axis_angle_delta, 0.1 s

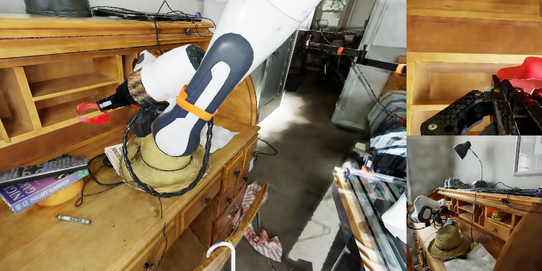R 807 5 204, 86 -17 -48, 19 98 0, 2. Camera 385 461 439, 24 -84 -48, -95 -31 6

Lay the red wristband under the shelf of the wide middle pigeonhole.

position: 1.7 1.1 0.5; rotation: -0.29 -0.94 0.17 2.6; gripper: 0.0
